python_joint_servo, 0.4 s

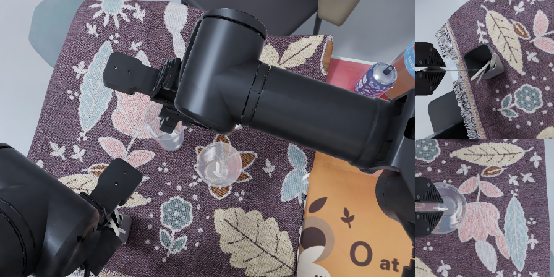R joints -101 -7 93 -85 -84 71 18, 421 123 178, 2 26 -97, 100 -7 0, 12. L joints -5 178 21 -147 179 47 8, 148 194 226, -17 20 -96, -42 -90 -12, 5. Camera 206 3 923, 24 5 -97, 19 -98 0
right.servo_j([-1.771, -0.123, 1.616, -1.492, -1.461, 1.238, 0.307])
right.gripper.move(0.012)
left.servo_j([-0.088, 3.115, 0.369, -2.571, 3.129, 0.812, 0.141])
left.gripper.move(0.005)

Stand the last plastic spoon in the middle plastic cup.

right.servo_j([-1.847, -0.119, 1.582, -1.479, -1.481, 1.280, 0.356])
left.servo_j([-0.309, 3.135, 0.397, -2.443, 3.123, 1.114, 0.045])
left.gripper.move(0.000)
